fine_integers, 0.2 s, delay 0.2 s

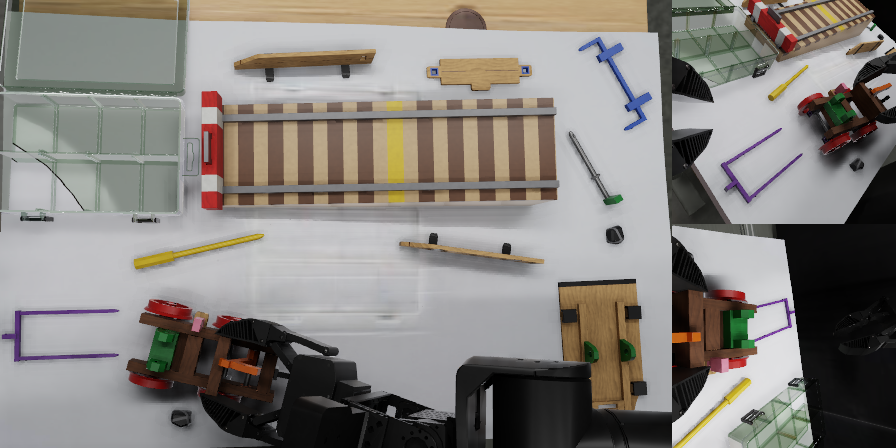R 191 62 74, 21 83 -51, 97 -25 -1, 60. L 276 319 94, 12 -72 -68, -74 40 -54, 23. Camera 295 -1 699, 7 -10 -99, -1 -100 9
19114,6191,7417,-18188,-14053,-10269,6005,27571,31897,9448,11587,-24312,11222,2265

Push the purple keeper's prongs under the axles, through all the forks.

19112,6189,7419,-18187,-14056,-10272,1959,25363,34189,7673,13940,-21188,9979,1820
